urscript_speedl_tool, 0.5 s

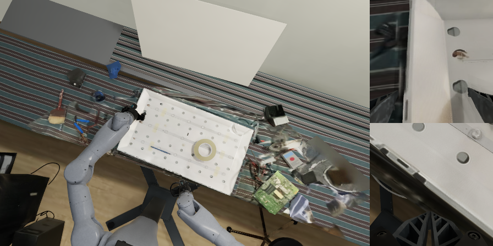R -6 1384 -166, -3 92 39, 97 -7 25, 0. L -292 1389 264, 18 88 44, 93 0 -37, 78. Camera 1415, 0 99 13, 100 0 0

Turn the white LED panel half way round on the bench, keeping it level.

speedl(in_tool([0.000, 0.001, 0.000, 0.00, 0.00, 0.00]), a=5) # right
rq_move(255) # right
speedl(in_tool([-0.003, 0.001, 0.008, -0.01, 0.01, -0.02]), a=5) # left
rq_move(0) # left
